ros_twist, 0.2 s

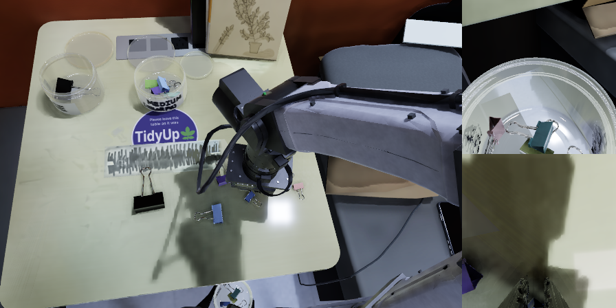R 250 -102 14, 1 0 -100, -27 -96 -1, 13. L 70 -45 -87, 80 -46 -38, -50 -87 -1, 71. Camera 66 5 566, 41 -13 -90, -15 -99 7

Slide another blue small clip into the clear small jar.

right_twist: {linear: {x: -0.079, y: 0.025, z: -0.004}, angular: {x: 0.02, y: 0.02, z: 0.02}}
right_gripper: {position: 0.013}
left_twist: {linear: {x: 0.000, y: 0.000, z: 0.000}, angular: {x: 0.00, y: 0.00, z: 0.00}}
left_gripper: {position: 0.065}
